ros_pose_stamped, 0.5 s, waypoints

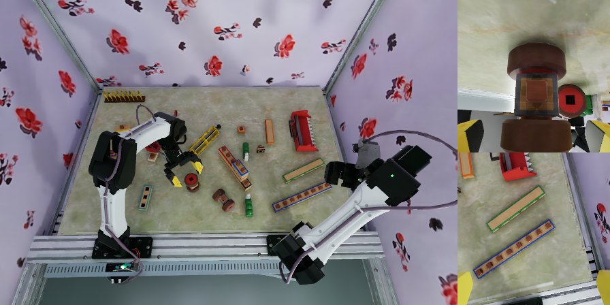R 151 -410 280, 51 -9 -85, -19 -98 -1, 93. L 235 80 69, -56 -43 -70, 62 -79 -1, 78. Camera -121 -44 912, 48 -3 -88, -2 -100 2
right_pose: {position: {x: 0.1507, y: -0.4101, z: 0.2802}, orientation: {x: 0.958, y: -0.092, z: 0.270, w: 0.023}}
right_gripper: {position: 0.0930}
left_pose: {position: {x: 0.2352, y: 0.0799, z: 0.0688}, orientation: {x: 0.872, y: 0.302, z: -0.364, w: 0.123}}
left_gripper: {position: 0.0776}

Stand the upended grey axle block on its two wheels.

right_pose: {position: {x: 0.1509, y: -0.4102, z: 0.2793}, orientation: {x: 0.958, y: -0.088, z: 0.272, w: 0.030}}
left_pose: {position: {x: 0.2308, y: 0.0753, z: 0.0672}, orientation: {x: 0.871, y: 0.302, z: -0.366, w: 0.125}}
left_gripper: {position: 0.0777}
